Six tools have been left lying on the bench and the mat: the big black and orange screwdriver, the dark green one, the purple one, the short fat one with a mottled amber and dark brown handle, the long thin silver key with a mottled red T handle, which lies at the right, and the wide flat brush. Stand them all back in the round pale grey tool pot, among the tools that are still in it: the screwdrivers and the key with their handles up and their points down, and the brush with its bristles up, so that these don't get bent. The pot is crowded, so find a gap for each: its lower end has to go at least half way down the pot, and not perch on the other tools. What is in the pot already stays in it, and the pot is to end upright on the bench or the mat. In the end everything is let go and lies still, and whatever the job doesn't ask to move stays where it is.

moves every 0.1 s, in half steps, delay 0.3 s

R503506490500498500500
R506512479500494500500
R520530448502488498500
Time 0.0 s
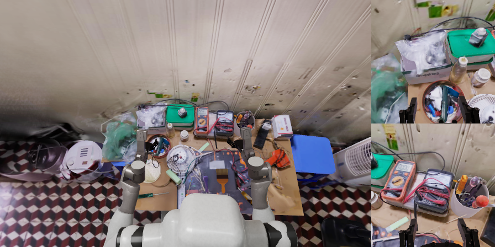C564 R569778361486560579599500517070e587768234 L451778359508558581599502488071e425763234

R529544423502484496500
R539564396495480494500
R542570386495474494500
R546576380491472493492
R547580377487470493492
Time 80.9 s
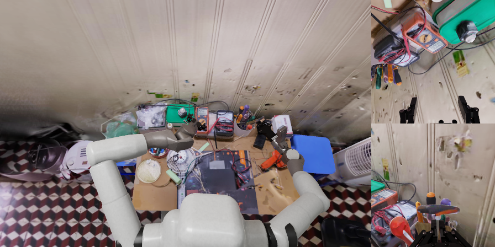C564 R606788390448507585585501552004e628733274 L517756377525572565422475557069e431677305

hold
R500500500500498500520
R500500500500500500520
R500500502500500500514
hold
hold
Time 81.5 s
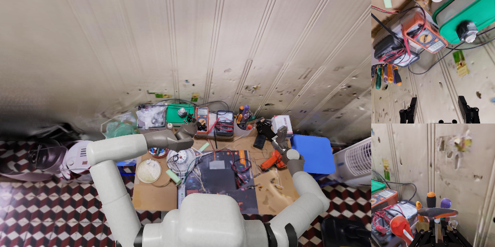C564 R606788390448507585585501553009e628734273 L517756377525572565422475557069e431677305

hold
hold
R507498487
R516498477
R535498447
R546496426
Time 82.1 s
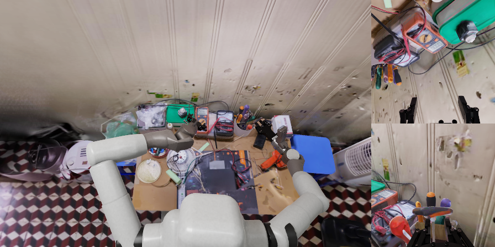C564 R606788390448507585585502553023e628733273 L517756377525572565422475557069e431677305

R551498421496498496500
R546496428492496497500
R537494441488492495540
R532494451485490493540
R521494470490492495534
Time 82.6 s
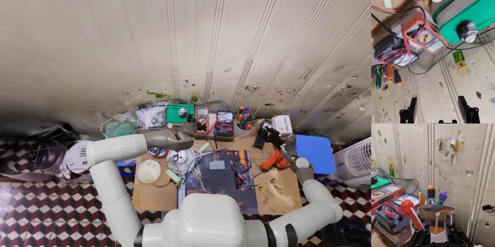C564 R615787375447508584585502553023e635727264 L517756377525572565422475557069e431677305

R515496483494496497515
R503498492498498498506
R502500496
hold
hold
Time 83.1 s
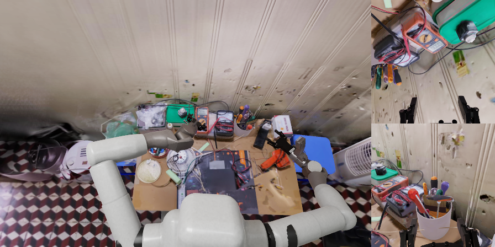C564 R621785367443517580582503558069e640720259 L517756377525572565422475557069e431677305

hold
hold
hold
hold
hold
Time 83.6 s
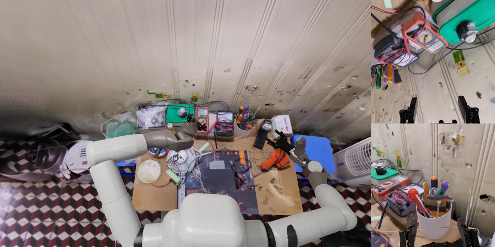C564 R621785367442517580581503558069e640720259 L517756377525572565422475557069e431677305

hold
hold
hold
hold
hold
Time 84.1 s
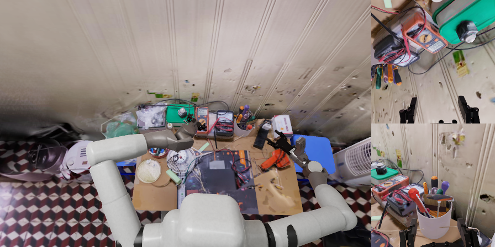C564 R621785367442517580581503558069e640720259 L517756377525572565422475557069e431677305

hold
hold
hold
hold
hold
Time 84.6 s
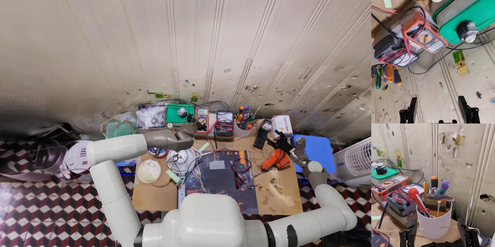C564 R621785367442517580581503558069e640720259 L517756377525572565422475557069e431677305

done
